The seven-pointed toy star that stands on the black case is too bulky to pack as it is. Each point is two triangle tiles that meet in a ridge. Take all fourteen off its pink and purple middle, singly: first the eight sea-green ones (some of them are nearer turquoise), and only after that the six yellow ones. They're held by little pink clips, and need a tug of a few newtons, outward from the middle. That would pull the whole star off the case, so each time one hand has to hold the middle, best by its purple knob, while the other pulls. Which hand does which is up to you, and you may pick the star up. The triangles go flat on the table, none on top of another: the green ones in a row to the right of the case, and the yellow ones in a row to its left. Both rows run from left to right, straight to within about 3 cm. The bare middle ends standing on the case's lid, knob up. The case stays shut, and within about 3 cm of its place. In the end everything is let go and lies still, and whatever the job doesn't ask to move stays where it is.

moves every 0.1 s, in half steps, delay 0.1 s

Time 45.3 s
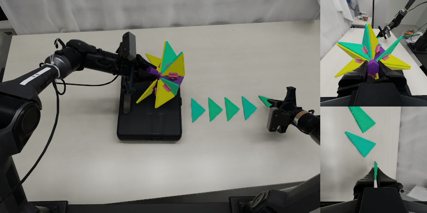C564 R605682341477562575496423563004 L501645344589544506507500400026

hold
hold
R498500498500500500540
R499500496500500500540
R505500476500500500536
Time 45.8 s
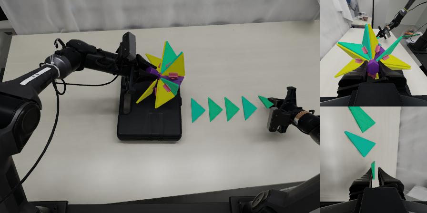C564 R605682341477562575496422563024 L501645344589544506507500400026

R510500461500500500516
R502492460502500502500
R489482465502500502500
R451460498504502509500
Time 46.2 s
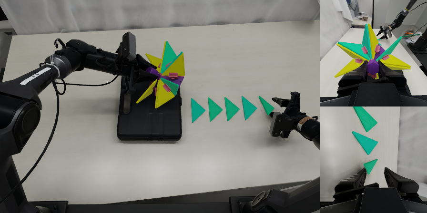C564 R606681336478561576499422563049 L501645344589544506507500400026

R423444527507506516500
R388428547511512527472
R369418551511516535472
R359416539508518542485
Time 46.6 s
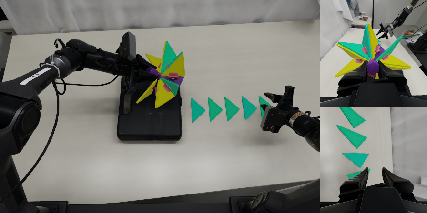C564 R593672341475556579507419559030 L501645344589544506507500400026

R356416526507518546500
R354418505504516552500
R353420488503514556500
R356424467498512561500
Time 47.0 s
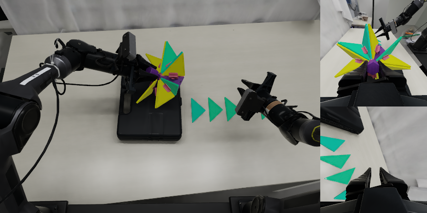C564 R568658345469544584532421553022 L501645344589544506507500400026

R357426452495512566500
R365432432487508573500
R370436416482506578500
R383446403475502581500
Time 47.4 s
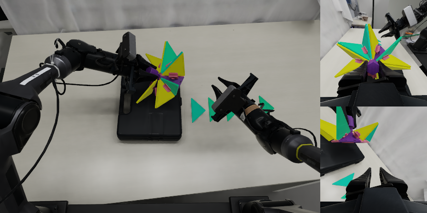C564 R543645337459533585560439552022 L501645344589544506507500400026

R393456394469500581500
R410476422466498567500
R420494451465498552500
R444506486473500531500
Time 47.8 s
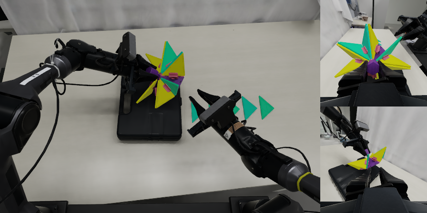C564 R525638322447525581578476559022 L501645344589544506507500400026

R458508506480500516500
R475506511491500506500
R484502507
R489500502
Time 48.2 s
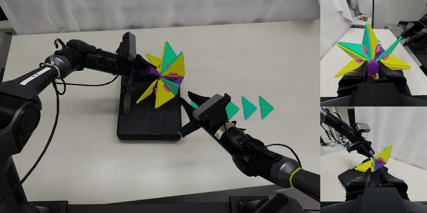C564 R520640322445528579580490559022 L501645344589544506507500400026

R492498500
R492496500
R492496500
R494498501
R496500499
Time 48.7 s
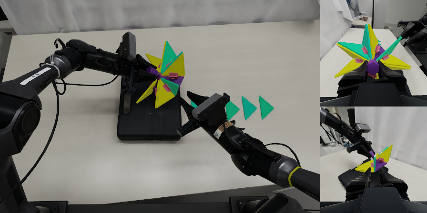C564 R519639322445528579580490559022 L501645344589544506507500400026

hold
hold
hold
hold
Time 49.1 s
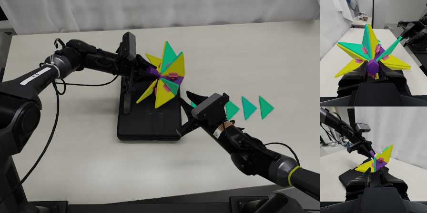C564 R519639322445528578580491560022 L501645344589544506507500400026

hold
R491504513498500498500
R483510525
R477516534496500497500
R474518538495500495500
R474512536
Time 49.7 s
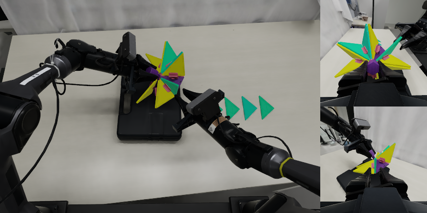C564 R516642326445531578580491560022 L501645344589544506507500400026

R475512532
R483512523
R488508518498500500500
R494500511500500500478
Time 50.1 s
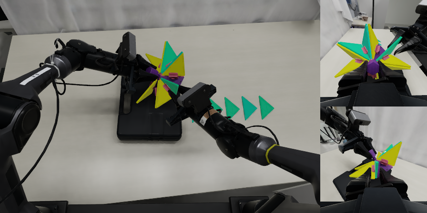C564 R512645331445534577579491560022 L501645344589544506507500400026

R498496508502500500478
R500498502502500500491
hold
hold
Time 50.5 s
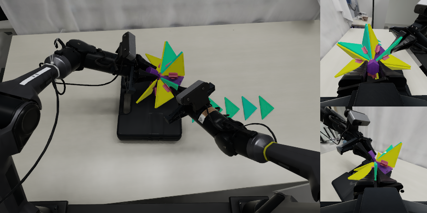C564 R512644332445533577579491560004 L500645344590544506507500400026

hold
R508494491
R516488481
R538478453505500503497
R559468428509502506497
R582468417513506507497 L494504509
R597472416515508505497 L494504509
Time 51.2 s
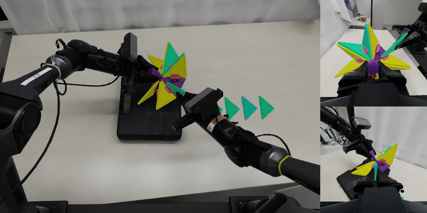C564 R517640324445530578579491560004 L501644343590543505506499400026

R593480462522510490497 L497502504
R583484505528512475497
R579496565528510451497 L503500495501502504490
R583502605530506433497 L504500493502502509490
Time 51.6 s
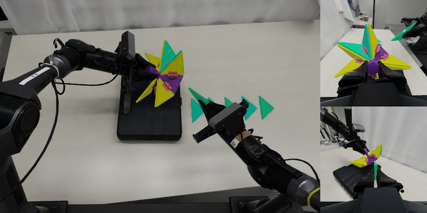C564 R532638320452525584582479553004 L500645345589544507508500400026

R600514622526502424497 L506498493517498528490
R612528621520500422497 L507494493529496547490
R630540604513498425497 L510492492555490568490
R641550590506496430497 L508492491573486582490
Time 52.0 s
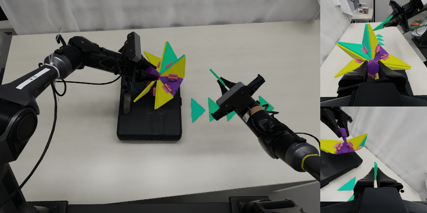C564 R550642339465532588567443547004 L501644344581558513508511401026

R649558569501496437497 L504496493592488578490
R653564552498494440497 L498500498603492568490
R657568530493492445497 L493502503605506544490
R660570516492492449497 L497492505603522525490
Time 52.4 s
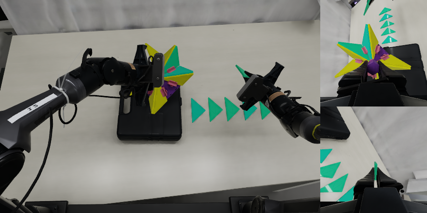C564 R576653351477543587542423549004 L502645340551572547496556417026

R660574496489490455497 L492478519584522511490
R602550490491492472497 L498470520559524500490
R549524490497494485497 L509472506537528491490
R562532486495494483497 L513476495538544485490
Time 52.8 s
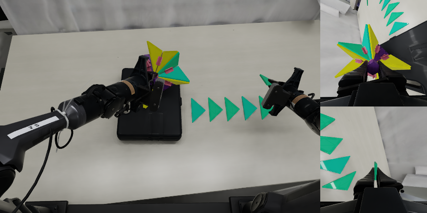C564 R599664351483553583522420555004 L499645342551554567482583447026

R599550473490494478497 L513480486531566478490
R631570459488494471497 L514480482526584473490
R611574457486494477497 L515486478509592475490
R583572462489494482497 L513490474499594484490
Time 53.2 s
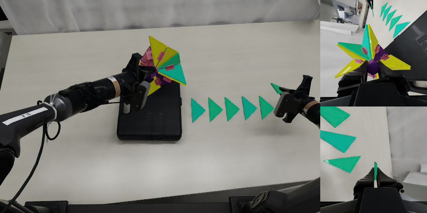C564 R614672347487559580512421560004 L498643343574539555477591466026

R546552477496494491497 L511490476495576493490
R521534488499496494497 L507492475494556499490
R507514495 L507498475494534499490
R504502499 L506500481494520499490
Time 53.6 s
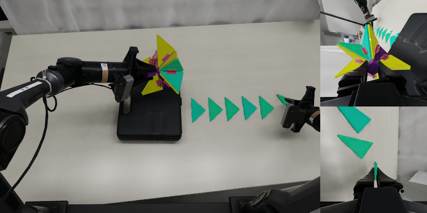C564 R621682342487563577505423564004 L499642343590536525470592475026

R506496501 L505502485496510497490
R506494501 L504500489496506497490
R506496499 L504500489496506497490
R506496499 L504500489496506497490
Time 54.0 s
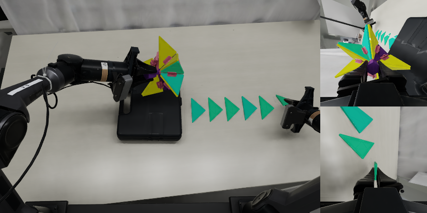C564 R621682342487563577504423564004 L499642342591536521469592475026

R504496499 L504500491496506497490
L503502495
hold
hold
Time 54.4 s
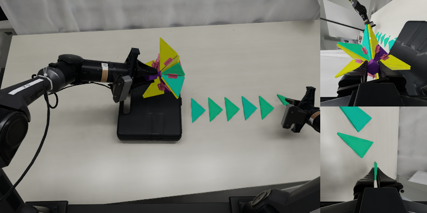C564 R622682343488562577504422563004 L500642340592535518470592475026

hold
hold
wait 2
R498500498500500502540
R501500496500500500540
